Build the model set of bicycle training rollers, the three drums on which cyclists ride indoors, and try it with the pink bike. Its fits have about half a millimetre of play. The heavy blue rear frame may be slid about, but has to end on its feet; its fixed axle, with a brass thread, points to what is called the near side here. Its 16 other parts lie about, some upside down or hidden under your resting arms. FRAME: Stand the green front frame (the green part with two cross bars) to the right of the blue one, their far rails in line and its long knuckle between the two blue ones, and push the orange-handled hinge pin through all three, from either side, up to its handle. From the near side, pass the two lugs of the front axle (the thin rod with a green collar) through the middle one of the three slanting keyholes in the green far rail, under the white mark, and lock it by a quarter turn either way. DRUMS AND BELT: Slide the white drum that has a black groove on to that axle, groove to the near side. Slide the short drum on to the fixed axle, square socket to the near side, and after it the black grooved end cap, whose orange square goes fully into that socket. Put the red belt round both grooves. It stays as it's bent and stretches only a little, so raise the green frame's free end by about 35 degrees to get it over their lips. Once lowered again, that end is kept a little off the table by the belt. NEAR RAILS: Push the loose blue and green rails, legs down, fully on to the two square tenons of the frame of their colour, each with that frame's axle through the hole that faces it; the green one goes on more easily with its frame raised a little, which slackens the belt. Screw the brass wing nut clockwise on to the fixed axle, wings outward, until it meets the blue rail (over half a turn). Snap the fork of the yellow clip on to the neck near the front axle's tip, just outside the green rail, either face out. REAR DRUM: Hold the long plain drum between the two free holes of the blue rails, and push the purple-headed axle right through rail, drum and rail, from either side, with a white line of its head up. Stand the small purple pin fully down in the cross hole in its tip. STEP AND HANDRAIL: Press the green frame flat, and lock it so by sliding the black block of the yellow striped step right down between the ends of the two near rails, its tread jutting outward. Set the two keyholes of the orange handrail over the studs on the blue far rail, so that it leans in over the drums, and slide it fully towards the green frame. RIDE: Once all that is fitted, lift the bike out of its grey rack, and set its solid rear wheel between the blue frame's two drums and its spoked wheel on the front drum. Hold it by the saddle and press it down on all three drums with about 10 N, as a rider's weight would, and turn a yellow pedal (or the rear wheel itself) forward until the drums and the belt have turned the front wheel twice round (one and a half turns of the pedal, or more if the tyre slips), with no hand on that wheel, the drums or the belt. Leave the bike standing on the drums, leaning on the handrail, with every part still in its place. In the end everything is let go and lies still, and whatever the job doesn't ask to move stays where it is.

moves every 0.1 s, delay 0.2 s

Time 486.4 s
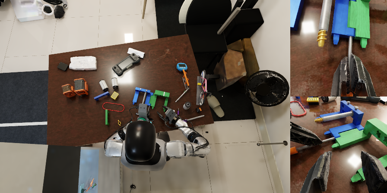C572 R518762313428526564566501575046e569724252 L499771312530567568595482475005e447746259

L500499507
L500499507
L500499507
L500499508
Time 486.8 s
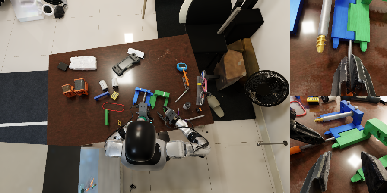C572 R518762313428526564566501575046e569724252 L500771314530567568595482475005e448746261

L501499508
L500499508
L500499507
L500499507
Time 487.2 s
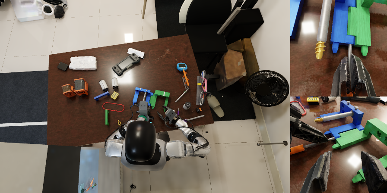C572 R518762313428526564566501575046e569724252 L500771316530567568595482475005e449746262

L500499507
L500499506
L499499504
L499499503
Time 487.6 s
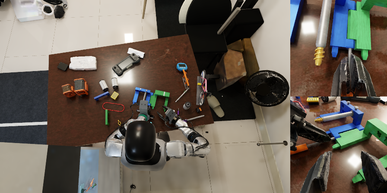C572 R518762313428526564566501575046e569724252 L500771317530567568595482475005e449746263

L499499502
L499499502
L499499502
L499499502
L499499502
L499499502
L499499502
L499499502
L499499502
L499499502
hold
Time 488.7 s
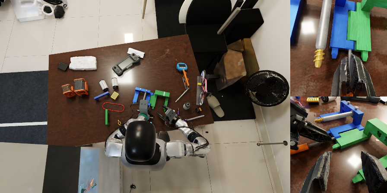C572 R518762313428526564566501575046e569724252 L501771318530567568595482475005e449746264

hold
hold
R500500500500500500460 L500499501501499500516
R500500500500500500460 L500499500501499500516
